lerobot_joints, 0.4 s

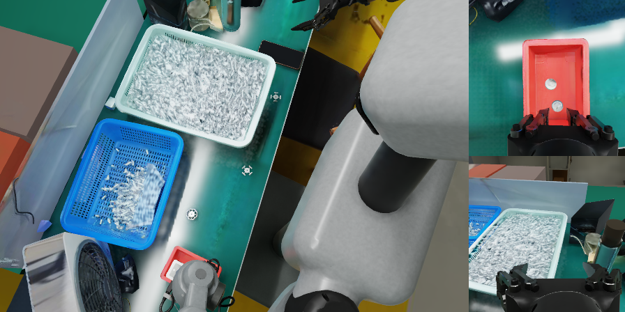R joints 43 -54 -65 123 55 -34 -51, 300 -452 298, 75 31 -58, 38 -93 -1, 89. L joints 131 14 -58 -135 -133 19 -56, 216 265 42, 7 0 -100, 1 -100 0, 30. Camera 149 207 1109, 14 -27 -95, -89 -45 0
{"right_j1.pos": 42.6, "right_j2.pos": -53.8, "right_j3.pos": -64.9, "right_j4.pos": 123.3, "right_j5.pos": 55.5, "right_j6.pos": -33.8, "right_j7.pos": -51.5, "right_grip.pos": 100, "left_j1.pos": 130.6, "left_j2.pos": 14.4, "left_j3.pos": -58.2, "left_j4.pos": -134.9, "left_j5.pos": -133.3, "left_j6.pos": 19.1, "left_j7.pos": -56.0, "left_grip.pos": 33}

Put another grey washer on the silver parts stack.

{"right_j1.pos": 42.6, "right_j2.pos": -53.8, "right_j3.pos": -64.9, "right_j4.pos": 123.3, "right_j5.pos": 55.5, "right_j6.pos": -33.8, "right_j7.pos": -51.5, "right_grip.pos": 100, "left_j1.pos": 132.3, "left_j2.pos": 15.6, "left_j3.pos": -58.1, "left_j4.pos": -134.0, "left_j5.pos": -132.5, "left_j6.pos": 17.9, "left_j7.pos": -54.8, "left_grip.pos": 33}
